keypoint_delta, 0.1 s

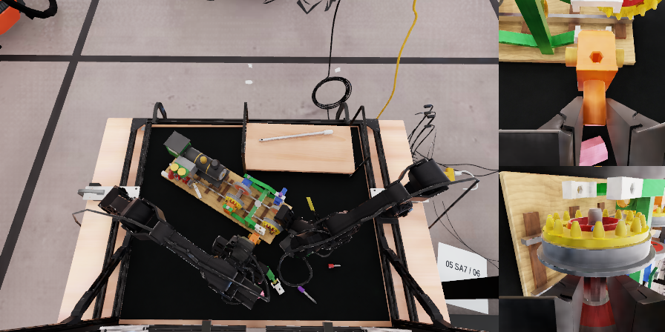R 85 966 242, -66 62 43, -52 -79 33, 16. L -14 982 153, 34 76 55, 85 0 -53, 15. Camera 1043, -1 91 41, 100 1 0

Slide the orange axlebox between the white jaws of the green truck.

R498502501492487504509512494 L500500499488500509513500493
